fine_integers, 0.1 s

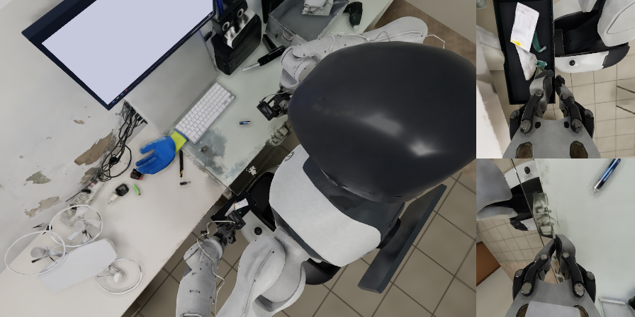R 263 -203 94, -13 34 -93, 94 -24 -22, 0. L 118 256 -21, -6 -55 -83, -99 11 0, 2. Camera 147 190 983, 14 -16 -98, -76 -65 0
26303,-20326,9404,-22283,-16642,-1334,0,11801,25595,-2065,17719,-19760,5358,185

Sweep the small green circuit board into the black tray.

26686,-20847,9587,-22428,-16559,-1486,0,11955,30687,-1723,17867,-19754,5315,0
